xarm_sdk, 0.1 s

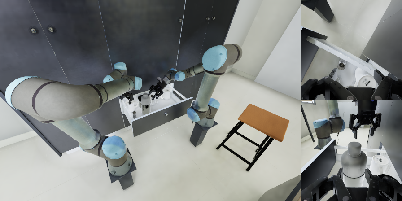R 343 -28 183, -15 85 -50, 98 18 0, 57. L 362 192 193, 3 -1 -100, 88 47 2, 88. Camera -400 377 821, 68 -37 -63, -48 -88 0
right.set_servo_cartesian([342.8, -28.1, 183.1, -180.0, -60.3, 100.1])
right.set_gripper_position(556)
left.set_servo_cartesian([362.3, 191.6, 193.3, 178.6, 1.4, 118.3])
left.set_gripper_position(850)

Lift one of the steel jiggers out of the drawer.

right.set_servo_cartesian([342.7, -28.1, 183.0, -179.9, -60.3, 100.0])
right.set_gripper_position(559)
left.set_servo_cartesian([333.7, 134.2, 128.2, 179.9, -4.2, 99.8])
